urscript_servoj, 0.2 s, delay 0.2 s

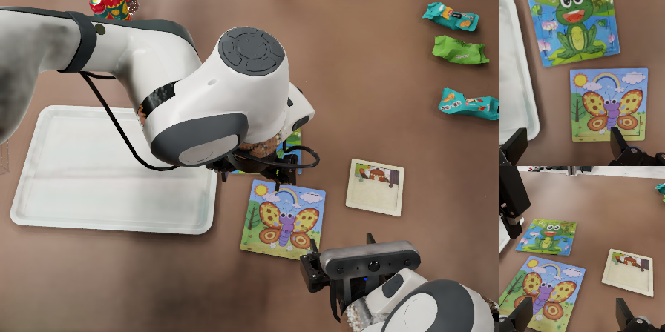R joints 68 -3 11 -156 -83 133 142, 216 -145 131, 76 10 -65, 13 -99 0, 88. L joints -47 20 -13 -113 7 132 -55, 315 6 139, -1 1 -100, -15 -99 0, 88. Camera 8 -14 861, 42 3 -91, 4 -100 -1
servoj([1.1884, -0.0561, 0.1976, -2.7248, -1.4511, 2.3126, 2.4718]) # right
rq_move(0) # right
servoj([-0.8288, 0.3567, -0.2272, -1.9712, 0.1217, 2.3069, -0.9537]) # left
rq_move(1) # left

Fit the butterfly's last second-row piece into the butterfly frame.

halt
